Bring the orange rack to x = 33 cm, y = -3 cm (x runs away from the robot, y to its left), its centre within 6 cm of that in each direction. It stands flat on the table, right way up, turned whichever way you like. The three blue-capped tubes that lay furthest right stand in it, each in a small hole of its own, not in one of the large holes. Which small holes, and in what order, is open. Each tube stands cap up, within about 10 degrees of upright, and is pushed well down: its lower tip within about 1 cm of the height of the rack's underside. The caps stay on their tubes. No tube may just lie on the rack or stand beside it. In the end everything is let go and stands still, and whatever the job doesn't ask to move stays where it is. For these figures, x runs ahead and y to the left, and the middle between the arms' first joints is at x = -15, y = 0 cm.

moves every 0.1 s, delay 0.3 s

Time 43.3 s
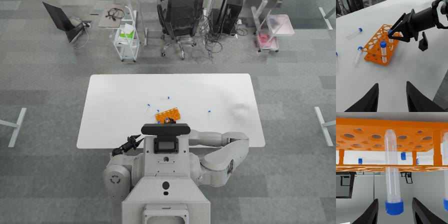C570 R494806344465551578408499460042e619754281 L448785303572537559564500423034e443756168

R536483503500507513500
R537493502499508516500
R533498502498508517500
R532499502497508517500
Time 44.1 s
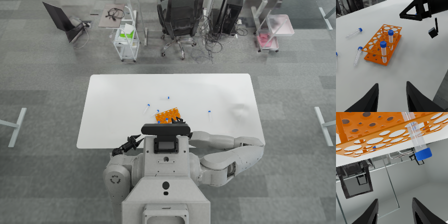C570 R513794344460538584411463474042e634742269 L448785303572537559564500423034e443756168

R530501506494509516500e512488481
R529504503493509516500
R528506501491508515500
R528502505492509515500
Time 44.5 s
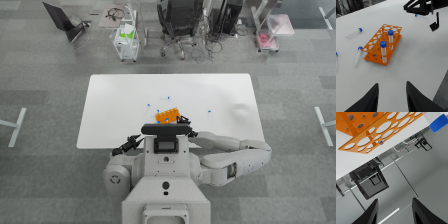C570 R523792348461533586421440487042e639736263 L448785303572537559564500423034e443756168

R528500508492510514500
R527502507492509514500
R525503505491509514500e507490486
R526504505490510513500e506491486
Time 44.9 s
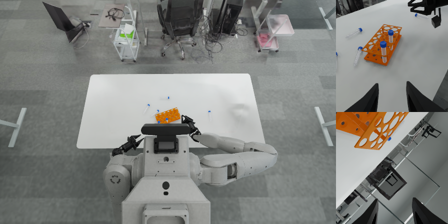C570 R533794349464536586436423505042e643731258 L448785303572537559564500423034e443756168

R524505502489509513500
R523507500488509513500
R523505504488509512500
R523502507489509512500
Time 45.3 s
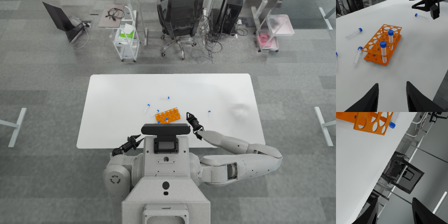C570 R543794352467540586456413523042e645728254 L448785303572537559564500423034e443756168

R522501507489510512500
R522503505488511511500
R520504505488510510500
R520502506488510510500
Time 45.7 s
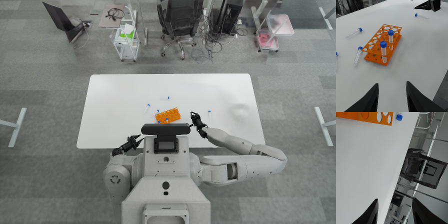C570 R551796354471549582477413543042e647723252 L448785303572537559564500423034e443756168

R520502507488511510500
R520502506489512510500
R519503505488512509500
R519504505488512509500
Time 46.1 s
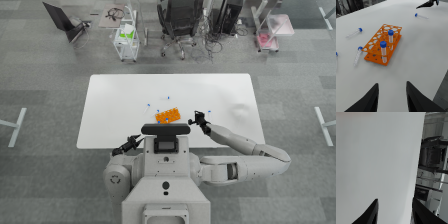C570 R559798356475559577498421561042e649720252 L448785303572537559564500423034e443756168

R519502507488512508500
R519502507488513508500
R517503506488513507500e499502499
R517503507489514507500e499504499
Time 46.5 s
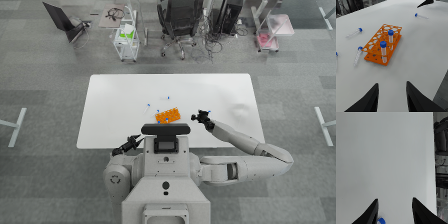C570 R566800358479569569520433572042e649718252 L448785303572537559564500423034e443756168

R516506504488514507500
R512510500487514508500
R513505505489515507500
R514502509490515506500
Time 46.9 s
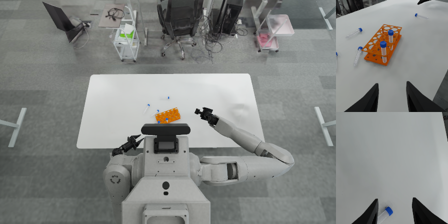C570 R574802360484578560541450576042e649718252 L448785303572537559564500423034e443756168

R513504507489515506500
R512504506490516506500
R511503507491516505500
R511503507491516505500
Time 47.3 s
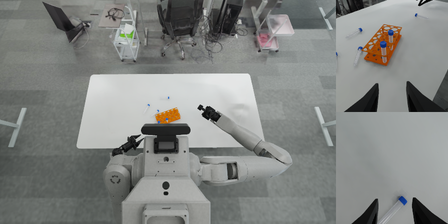C570 R580805361489587549561467572042e648721254 L448785303572537559564500423034e443756168

R511507504490517505500
R510507504490517505500e495510508
R508507504491517505500e498500515
R510503508492517504500
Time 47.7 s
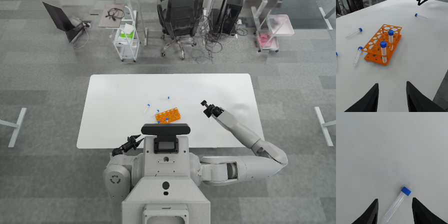C570 R585806364493592539579481559042e646725256 L448785303572537559564500423034e443756168

R513497514494517503500
R515495517495518502500
R514499513495518502500
R512503511495518502500
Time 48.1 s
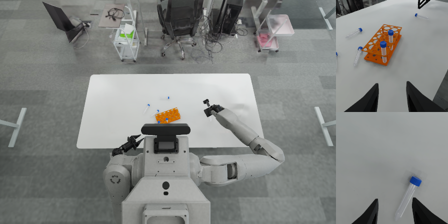C570 R588811363494596527592494539042e645727260 L448785303572537559564500423034e443756168

R509512508495516502500
R505518504495513503500e496503512
R504518503496510502500e498497513
R505506506499507501500
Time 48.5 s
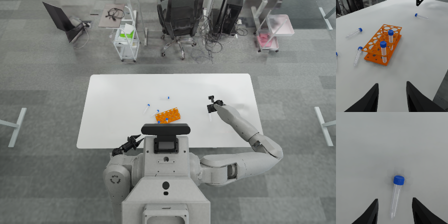C570 R595812368499598521599498515042e644727265 L448785303572537559564500423034e443756168

R506496515503503500500
R503499510
R501507502e501494507
R499509499e501493508
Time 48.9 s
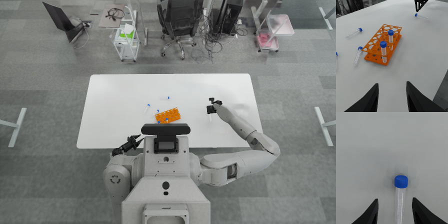C570 R595819367498599516600501506042e642729267 L448785303572537559564500423034e443756168

R500504504
R503497511502502500500
R502500508
R499502503e501494506
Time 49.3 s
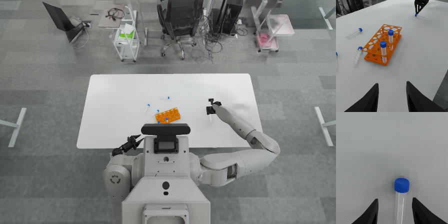C570 R595823366499599515600500507042e642728269 L448785303572537559564500423034e443756168

R497501501e502493505
R499495505
R502492509
R502494506
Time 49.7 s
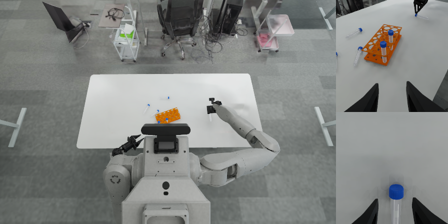C570 R595826366499599514600500506042e642727271 L448785303572537559564500423034e443756168

R501497502
R501498501
hold
hold
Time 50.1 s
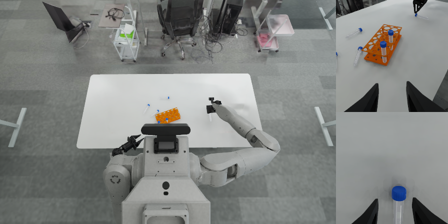C570 R596824368499599516600500506042e642727271 L448785303572537559564500423034e443756168

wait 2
R501506500
R502511500
R503514500
R501512499
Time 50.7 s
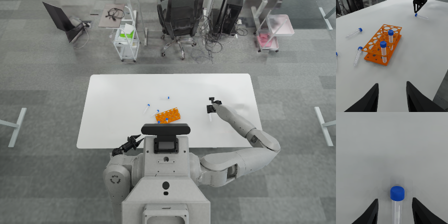C570 R596823369498599517600501505042e642726271 L448785303572537559564500423034e443756168

R497511498e499498506
R497510498e500497506
R500506503
R500502508
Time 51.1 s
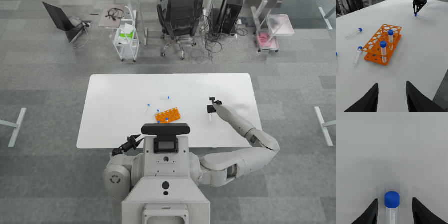C570 R597828368499599517600500505042e642727272 L448785303572537559564500423034e443756168

R499505504
R496505501
R497504500e500498503
R498503499e500497503
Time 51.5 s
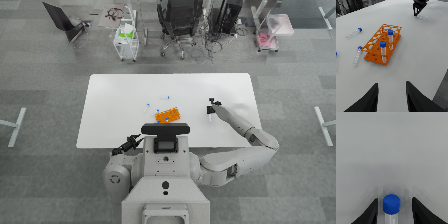C570 R598830369499599517600500505042e642727273 L448785303572537559564500423034e443756168

hold
hold
hold
hold
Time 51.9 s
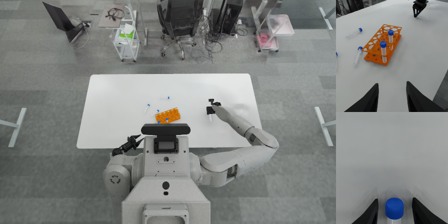C570 R597831369499599517600500506042e642726274 L448785303572537559564500423034e443756168

R499501499500500500471
R499501499500500500471
R499500500501500500483
R500500500501500500493
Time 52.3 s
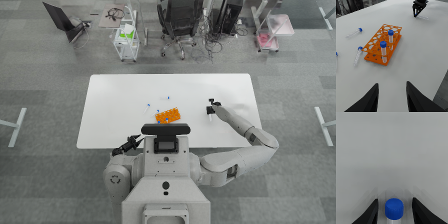C570 R597831369499599517600500506030e642726274 L448785303572537559564500423034e443756168

R499490499500500500493
R498479499500500500493e507484501
R488473498505499501490e510481497
R482467503510498501490
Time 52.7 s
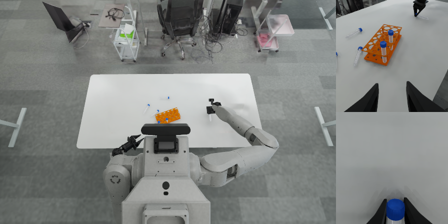C570 R596831368499598517600500505021e642725274 L448785303572537559564500423034e443756168

R474469500515497503490
R471477494518497504490
R470481490518497505490
R471485487516496505490
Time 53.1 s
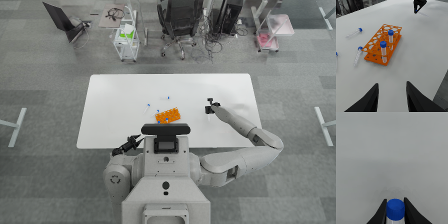C570 R588820369495596529600502508021e645720271 L448785303572537559564500423034e443756168

R482491491510497503490
R481489493511498503490
R475485494515497503490
R481489493510497502490
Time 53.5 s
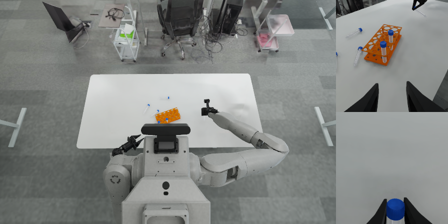C570 R576813366487586549599507513021e647718266 L448785303572537559564500423034e443756168

R479493490510497503490
R475487494515498504490
R480490494511498503490
R478492491510497503490
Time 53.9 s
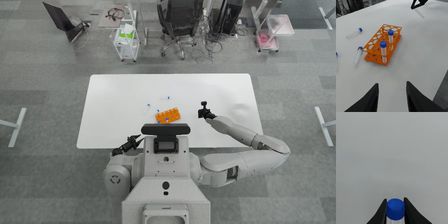C570 R569808365483576563598508518021e648717264 L448785303572537559564500423034e443756168

R474487494515497503490
R478490494511498503490e497511494
R473492491510497504490e495515495
R471490490514496504490
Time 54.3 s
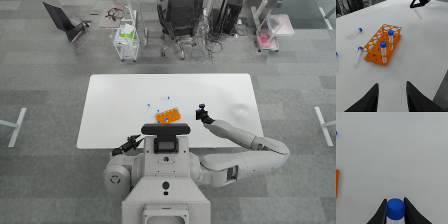C570 R560802364478561576597508522021e648719262 L448785303572537559564500423034e443756168

R478494491510497503490
R474492491510497503490
R471486494515497504490
R477489496511498504490
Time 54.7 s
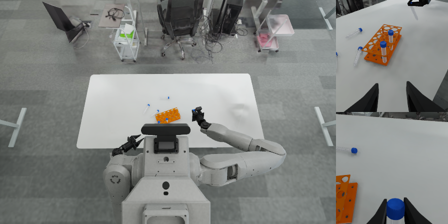C570 R550799360471547583595509529021e646724260 L448785303572537559564500423034e443756168

R474493492510497504490
R471488492515497504490
R479491494511498503490
R474493493510497504490
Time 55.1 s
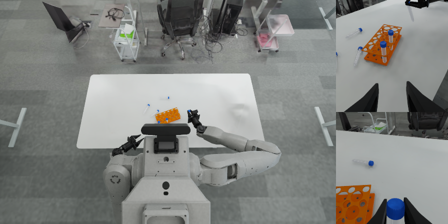C570 R541794359466531589594507533021e643730261 L448785303572537559564500423034e443756168

R471488493515496504490
R479492495511497503490e488521494
R474493493510497504490e485525493
R470492490513497504490
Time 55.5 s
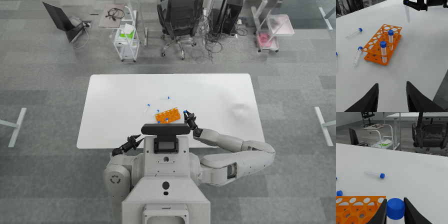C570 R531788357462510592592503538021e639736261 L448785303572537559564500423034e443756168

R477496491509497503490
R476497493506498503490
R479496495506499502490e485521494
R479497495506499502490e484522492
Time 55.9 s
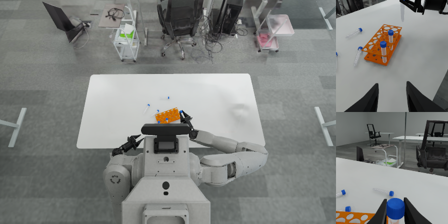C570 R521786354457495590590502543021e634745260 L448785303572537559564500423034e443756168

R479500492504498502490
R488507493
R497509499
R499508500e494508491
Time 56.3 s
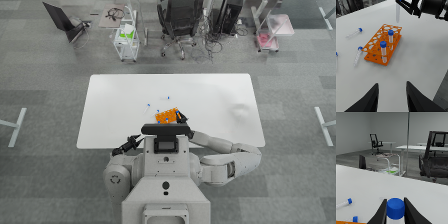C570 R514784353456488589590500544021e629751258 L448785303572537559564500423034e443756168

R499507500e494509489
R498509497
R496510495
R498507498
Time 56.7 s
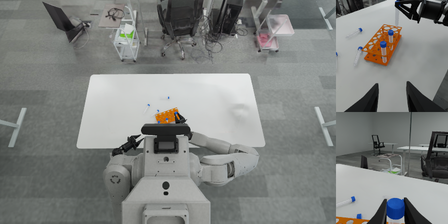C570 R514787354457486589590500543021e627754257 L448785303572537559564500423034e443756168

R498503499
R498500499e498503496
R498499499
R498500498
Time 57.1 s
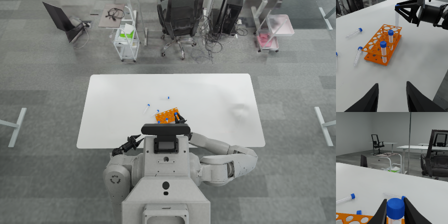C570 R514790353457487589590500544021e625756255 L448785303572537559564500423034e443756168

R498499499
R499498499
hold
hold
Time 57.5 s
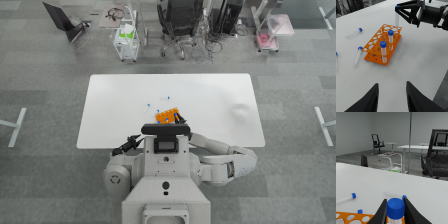C570 R513790352456487589590500544021e625757254 L448785303572537559564500423034e443756168

hold
R501501500500500499490
R502501501501500498490
R502504501
R502507501
R502509501
R500507500e495506492
R499507499e494507491
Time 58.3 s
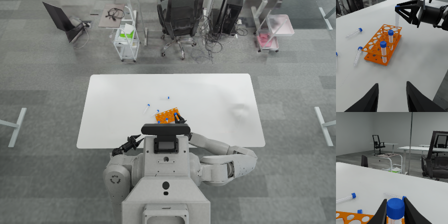C570 R514791353456487589590498544021e625757254 L448785303572537559564500423034e443756168

R499509498
R499511497
R499508499
R499507500
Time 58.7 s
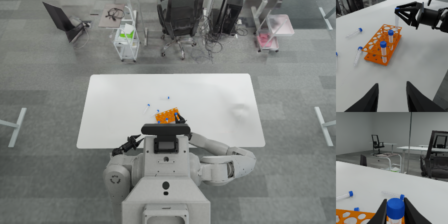C570 R514794353456487589590498544021e623758252 L448785303572537559564500423034e443756168

R499508499
R499508499
R499508499
R499508499e495505494
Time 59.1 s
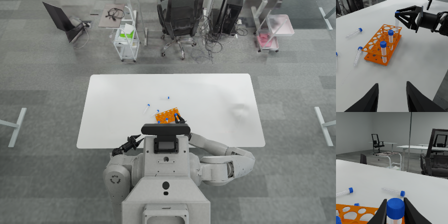C570 R514797353456487589590498544021e622760252 L448785303572537559564500423034e443756168

R499508499e494506494
R499509498
R499505500
R500505501
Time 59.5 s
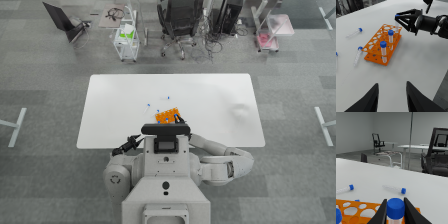C570 R514800353456487589590498544020e621761251 L448785303572537559564500423034e443756168

R500506501
R500507501
R499507500
R499507500
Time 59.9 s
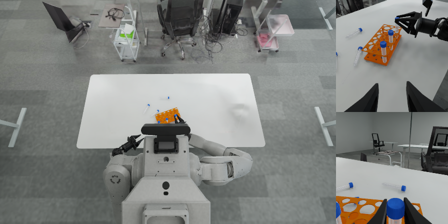C570 R514803353456487589590498544020e620762251 L448785303572537559564500423034e443756168

R499507500
R499504500
hold
hold
